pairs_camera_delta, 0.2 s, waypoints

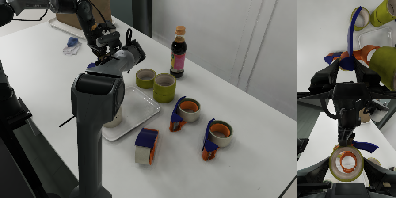R -138 -130 964, -43 3 90, 82 -42 40, 90. L -190 -172 1061, 19 68 71, 45 58 -68, 40. Camera 749, 0 -73 -69

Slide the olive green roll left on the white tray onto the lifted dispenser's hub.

R: position x=+4 y=-1 z=+7 rotation rx=+0.3 ry=+1.1 rz=+0.7 grip=-41 | L: position x=+0 y=+0 z=+0 grip=-40
